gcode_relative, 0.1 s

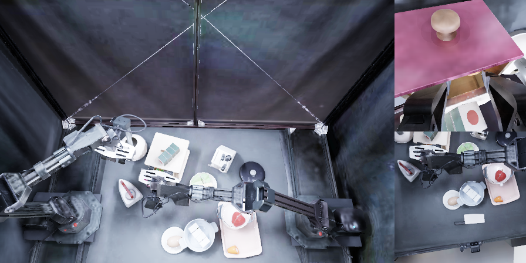R 176 145 84, 55 18 -82, 16 94 31, 40. L 166 274 222, 3 -3 -100, 26 97 -3, 28. Camera -220 1 1242, 45 -1 -89, 2 -100 2

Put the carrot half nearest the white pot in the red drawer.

T1 G91 G1 X-5.2 Y-1.5 Z4.9 A0.0 B0.0 C0.0 S40.0
T2 G91 G1 X0.0 Y0.0 Z0.0 A0.0 B0.0 C0.0 S27.8
